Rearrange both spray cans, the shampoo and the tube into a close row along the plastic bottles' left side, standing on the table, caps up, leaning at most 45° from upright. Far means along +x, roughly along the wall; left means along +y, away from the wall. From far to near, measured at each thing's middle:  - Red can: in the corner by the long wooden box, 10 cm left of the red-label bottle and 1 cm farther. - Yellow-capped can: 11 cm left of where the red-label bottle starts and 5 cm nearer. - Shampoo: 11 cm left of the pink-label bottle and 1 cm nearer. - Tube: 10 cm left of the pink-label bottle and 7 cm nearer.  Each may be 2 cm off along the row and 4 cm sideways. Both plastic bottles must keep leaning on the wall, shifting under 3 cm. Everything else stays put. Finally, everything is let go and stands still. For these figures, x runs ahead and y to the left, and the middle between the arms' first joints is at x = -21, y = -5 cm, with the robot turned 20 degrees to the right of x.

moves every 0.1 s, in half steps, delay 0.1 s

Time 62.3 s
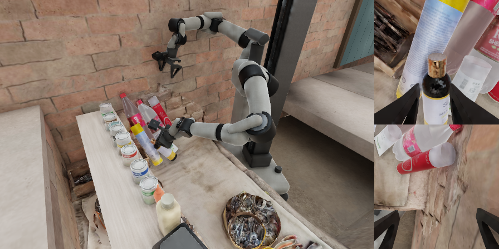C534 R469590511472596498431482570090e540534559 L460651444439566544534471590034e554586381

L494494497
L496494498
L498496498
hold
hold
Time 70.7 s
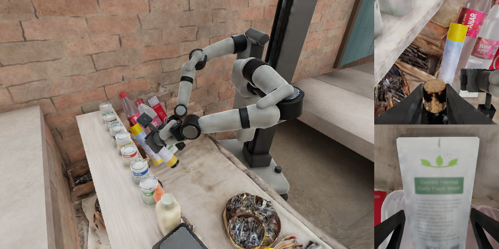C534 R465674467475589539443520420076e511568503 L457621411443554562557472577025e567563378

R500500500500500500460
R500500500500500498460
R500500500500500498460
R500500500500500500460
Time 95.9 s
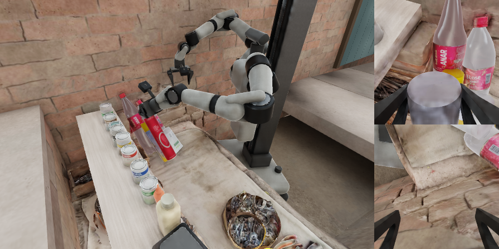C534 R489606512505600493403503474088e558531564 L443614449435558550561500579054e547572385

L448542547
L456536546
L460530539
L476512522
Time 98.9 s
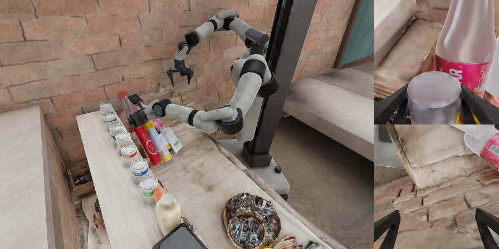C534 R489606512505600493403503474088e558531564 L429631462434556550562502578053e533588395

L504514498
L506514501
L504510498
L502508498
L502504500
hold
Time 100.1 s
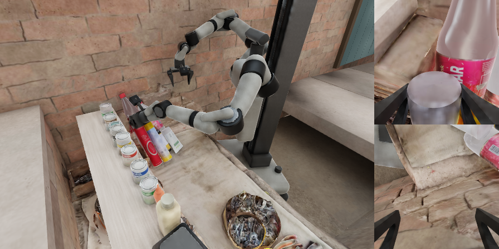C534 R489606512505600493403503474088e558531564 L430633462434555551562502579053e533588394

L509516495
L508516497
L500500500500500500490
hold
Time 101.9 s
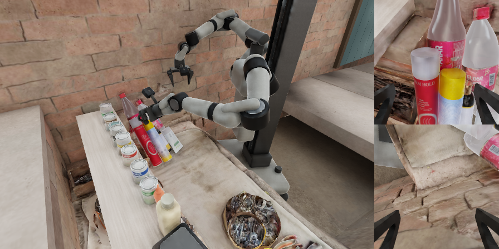C534 R489606512505600493403503474088e558531564 L448619454434555551562502578089e548575383

L500496498
hold
hold
hold
hold
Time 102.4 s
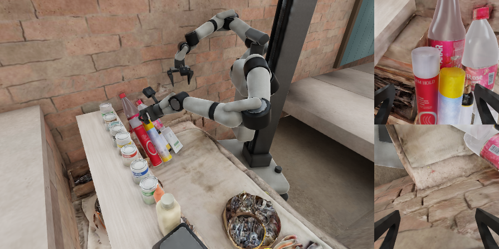C534 R489606512505600493403503474088e558531564 L448619454434555551562502579089e549574383

hold
hold
hold
hold
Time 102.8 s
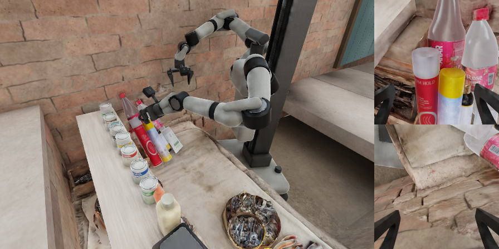C534 R489606512505600493403503474088e558531564 L448618454434555551562502579089e549574383

hold
hold
hold
hold
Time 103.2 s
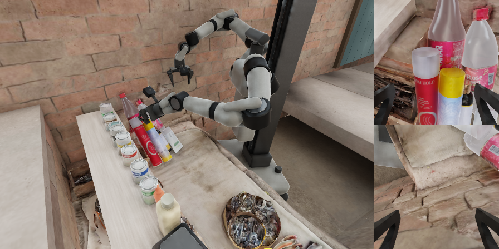C534 R489606512505600493403503474088e558531564 L448618454434555551562502579089e549574383

hold
hold
hold
hold
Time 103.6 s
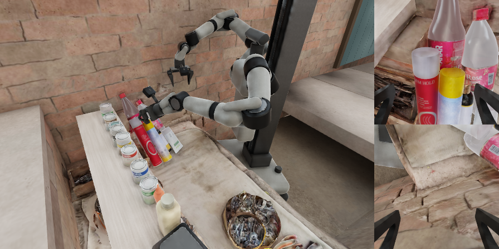C534 R489606512505600493403503474088e558531564 L448618454434555551562502579089e549574383

hold
hold
hold
hold
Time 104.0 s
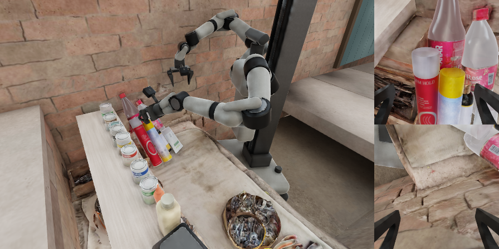C534 R489606512505600493403503474088e558531564 L448618454434555551562502579089e549574383

done
